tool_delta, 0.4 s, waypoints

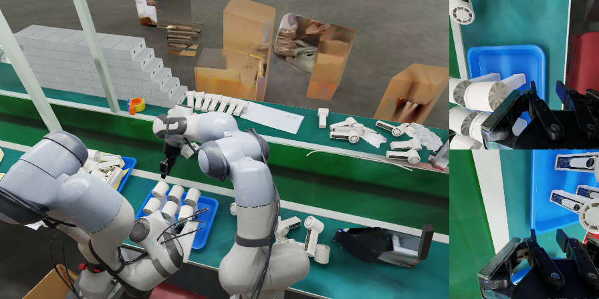R -276 1017 869, -31 88 -36, -23 -43 -87, 40. L -163 1022 532, 21 91 37, -24 41 -88, 40. Camera 1128, 0 70 71, 100 0 0

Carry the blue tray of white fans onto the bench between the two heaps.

R502502499500500500501 L501496500501501500500
